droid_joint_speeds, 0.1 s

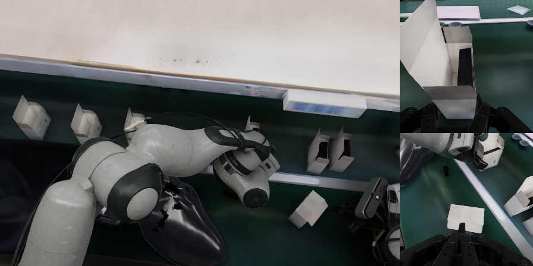R joints 32 -54 -78 -162 -27 138 -75, 352 -403 183, 29 49 -82, 86 -51 0, 0. L joints -19 50 -29 -100 110 136 -124, 586 -155 36, 74 -3 -67, -5 -100 -1, 57. Camera 47 -2 1130, 48 3 -88, 11 -99 2

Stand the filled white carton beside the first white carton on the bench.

[0.00, 0.00, 0.00, 0.00, 0.00, 0.00, 0.00, 1.00, 0.03, -0.09, -0.02, -0.09, -0.02, 0.00, 0.00, 0.44]
